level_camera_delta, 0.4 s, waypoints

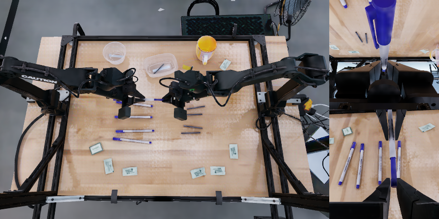R -4 818 306, -78 62 2, 3 0 100, 7. L -92 818 307, 76 65 -1, 1 0 100, 8. Camera 972, -1 95 31, 100 1 0

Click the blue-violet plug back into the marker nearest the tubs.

R468500501500500500493 L500501499500500500492
